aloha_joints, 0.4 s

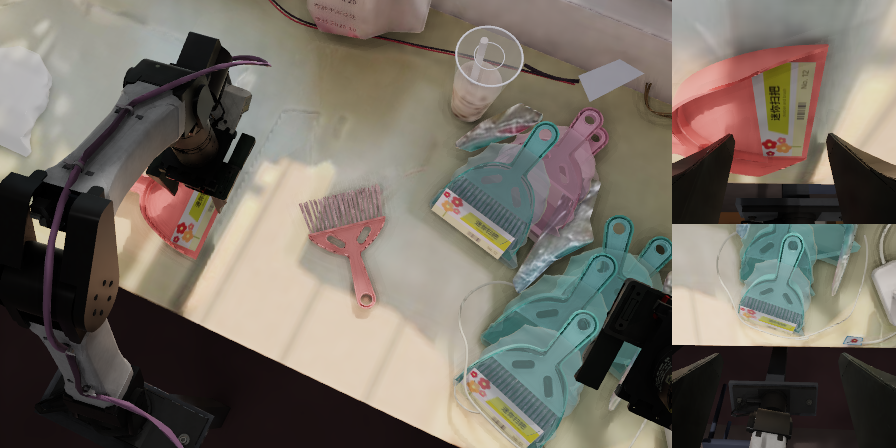R joints -11 85 110 -88 -6 -9, 272 -268 300, 46 3 -89, 1 -100 -3, 87. L joints 8 111 78 -58 0 5, 308 279 35, -2 -1 -100, 6 -100 1, 69. Camera 116 -26 952, 25 11 -96, 42 -91 0
[0.147, 1.932, 1.359, -1.017, 0.007, 0.090, 0.79, -0.185, 1.491, 1.926, -1.538, -0.113, -0.156, 1.00]

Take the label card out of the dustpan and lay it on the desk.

[0.145, 1.925, 1.275, -0.936, 0.007, 0.095, 0.78, -0.185, 1.491, 1.926, -1.538, -0.113, -0.156, 1.00]
